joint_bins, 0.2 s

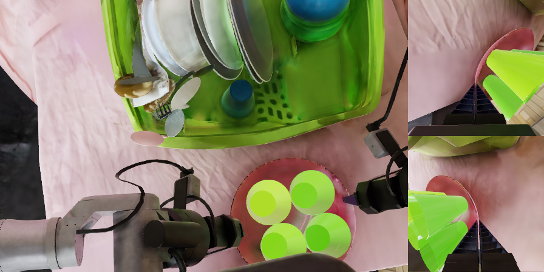R joints 4 -99 34 -126 -103 31 -84, 181 -271 50, 10 47 -88, 11 -88 -46, 5. L joints -56 44 -79 -128 54 56 -11, 151 -51 48, -9 -51 -85, 11 -86 50, 4. Camera 182 1 974, 18 -4 -98, -21 -98 0

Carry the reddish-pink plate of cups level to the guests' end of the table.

128 116 124 118 121 124 131 0 124 134 133 118 134 132 125 0
